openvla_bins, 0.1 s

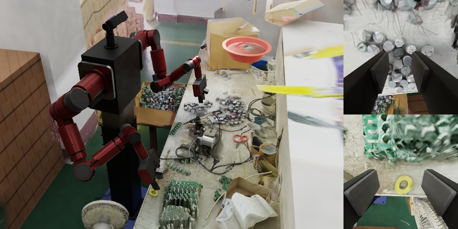R -65 321 1655, 37 80 47, -19 56 -81, 61. L 195 -98 2254, 16 84 51, -34 54 -77, 32. Camera 1276, 0 -83 -56

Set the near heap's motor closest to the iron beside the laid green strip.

128 128 128 128 128 128 197 127 140 121 122 135 118 101
